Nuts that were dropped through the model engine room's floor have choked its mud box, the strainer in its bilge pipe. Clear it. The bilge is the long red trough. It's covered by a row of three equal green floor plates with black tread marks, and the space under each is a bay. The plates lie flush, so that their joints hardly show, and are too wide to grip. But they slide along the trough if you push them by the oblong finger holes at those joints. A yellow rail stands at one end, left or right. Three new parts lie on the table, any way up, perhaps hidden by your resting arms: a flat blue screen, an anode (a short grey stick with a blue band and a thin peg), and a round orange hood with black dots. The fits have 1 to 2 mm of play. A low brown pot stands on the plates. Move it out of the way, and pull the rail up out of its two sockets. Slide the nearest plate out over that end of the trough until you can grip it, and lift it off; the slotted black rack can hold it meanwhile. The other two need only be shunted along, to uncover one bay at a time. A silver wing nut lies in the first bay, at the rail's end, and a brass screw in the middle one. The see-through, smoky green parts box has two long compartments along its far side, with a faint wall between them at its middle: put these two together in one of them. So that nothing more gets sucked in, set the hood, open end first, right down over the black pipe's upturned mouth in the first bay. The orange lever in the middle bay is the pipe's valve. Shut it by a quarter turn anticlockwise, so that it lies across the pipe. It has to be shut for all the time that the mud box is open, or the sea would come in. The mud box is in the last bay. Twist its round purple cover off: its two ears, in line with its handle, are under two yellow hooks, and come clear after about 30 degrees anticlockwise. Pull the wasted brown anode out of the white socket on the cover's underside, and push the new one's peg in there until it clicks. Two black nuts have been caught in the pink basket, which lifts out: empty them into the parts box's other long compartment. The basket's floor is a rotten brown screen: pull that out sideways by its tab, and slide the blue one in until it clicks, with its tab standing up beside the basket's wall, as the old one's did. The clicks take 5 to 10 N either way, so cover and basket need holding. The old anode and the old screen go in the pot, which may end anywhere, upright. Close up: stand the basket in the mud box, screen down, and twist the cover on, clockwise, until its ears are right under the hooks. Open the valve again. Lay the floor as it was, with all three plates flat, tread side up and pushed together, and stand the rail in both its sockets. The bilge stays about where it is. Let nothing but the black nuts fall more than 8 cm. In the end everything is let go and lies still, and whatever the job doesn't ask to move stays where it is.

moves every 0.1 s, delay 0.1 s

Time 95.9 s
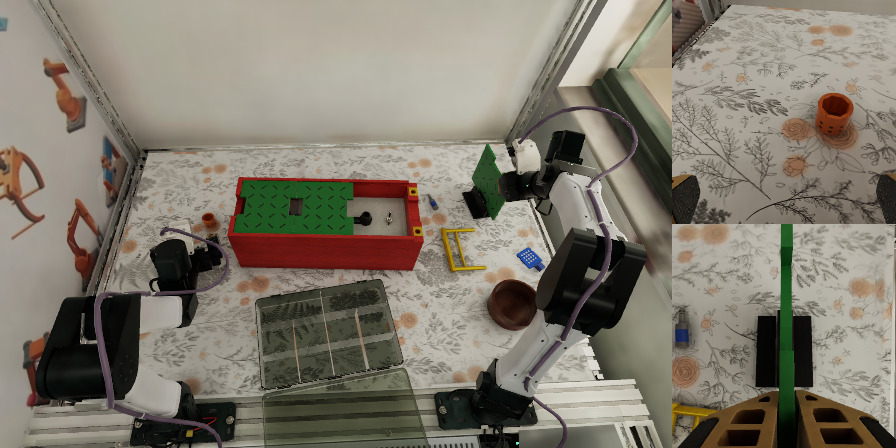C557 R606684404489578561598500519006 L413703376476543587597501525093

R499492500
R499492500
R499492500
R499492500
R500492500
R499492500
R499492500
R499489500503500500494
R499486500503501500494
R499486500503501500494
R499486500503500500494
R499490500
R500493500501500500494
R500494500
R500494500
R500494500
R500494500
R500494500
R500494500
R500494500
R500494500
R500494500
R500494500
R500495499
R500498498
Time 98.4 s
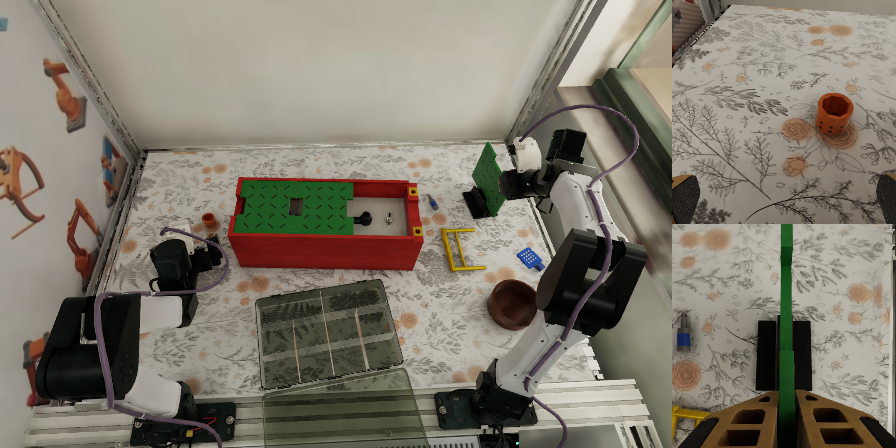C557 R606683405489578562598499519006 L413703376476543587597501525093

R499499498
R499500498
R500501498
R499501498
R499501498
R500501498
R499501498
R499501498
R499501498
R499503498
R500505498
R500510498
R500515498
R500517498
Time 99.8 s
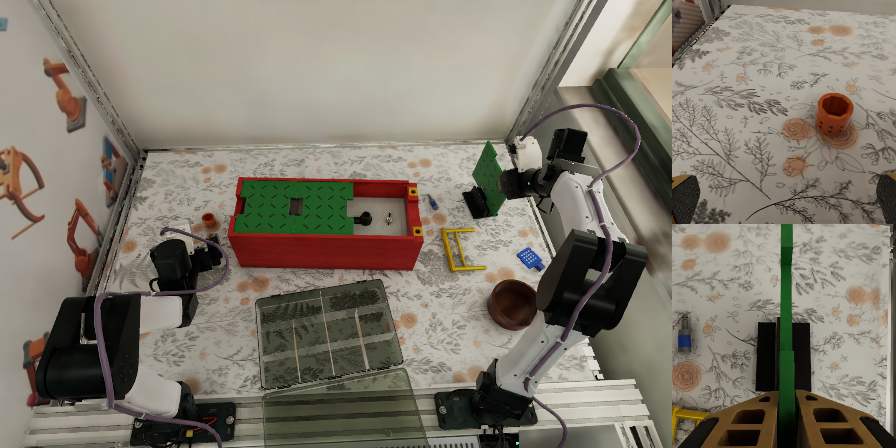C557 R606682405489578562598499519006 L413703376476543587597501525093

R500519498
R500518499
R501518500
R500518500
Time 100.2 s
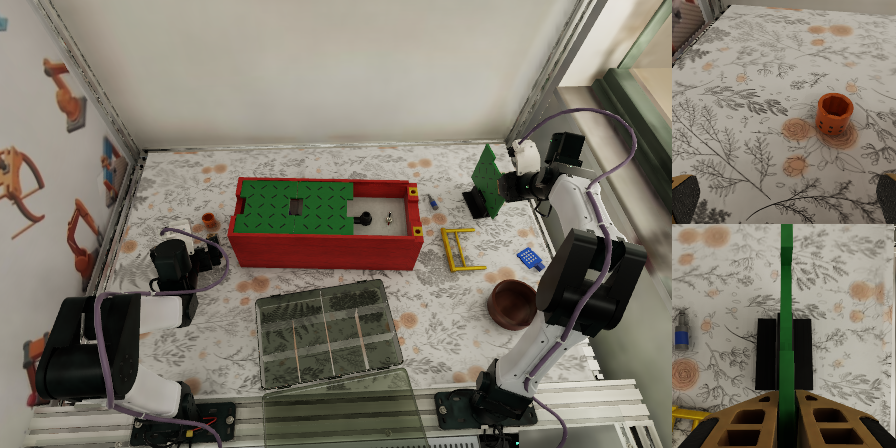C557 R606685404489578562598499519006 L413703376476543587597501525093

R500518500
R500518500
R500517500
R500516499
